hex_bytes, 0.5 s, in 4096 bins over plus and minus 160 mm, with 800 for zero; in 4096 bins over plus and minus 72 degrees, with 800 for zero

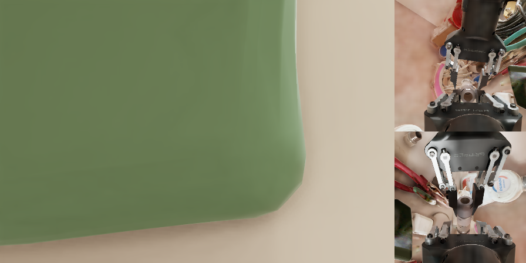R -47 1006 280, -80 53 -28, -56 -83 1, 46. L -24 990 260, -63 44 64, 61 79 7, 26. Camera 1142, 0 97 24, 100 0 0

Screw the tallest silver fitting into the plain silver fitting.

8067FA7FB8018038038D57E68045437ED80C7F2FFF
